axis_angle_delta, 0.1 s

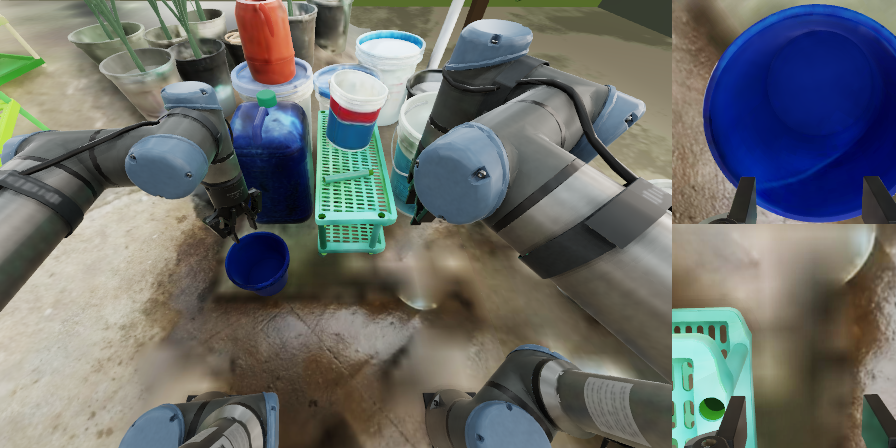R 403 -184 347, 0 0 -100, -100 0 0, 55. L 399 217 270, -16 2 -99, 81 -57 -14, 50. Camera 87 -7 750, 57 -1 -82, -1 -100 0

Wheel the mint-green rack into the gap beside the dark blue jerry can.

right position: -0.4 -0.6 0.3; rotation: 0.00 1.00 -0.01 0.1; gripper: 5.5
left position: 0.0 0.0 0.0; rotation: -0.16 0.99 0.06 0.1; gripper: 5.0
